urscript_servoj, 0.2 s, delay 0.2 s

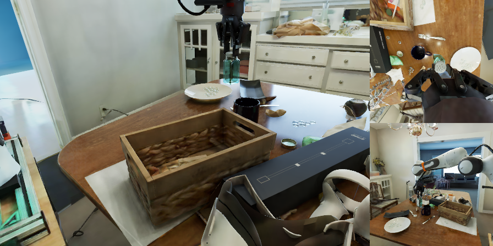R joints -9 38 -7 -68 5 108 -8, 724 -173 239, 1 0 -100, 14 99 0, 39. Camera 112 -704 388, 54 71 -45, 78 -62 -6
servoj([-0.1509, 0.6557, -0.1252, -1.1906, 0.0798, 1.8766, -0.1347])
rq_move(137)

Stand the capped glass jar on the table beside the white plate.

servoj([-0.0730, 0.6654, -0.1042, -1.1953, 0.0700, 1.8755, -0.0311])
rq_move(255)
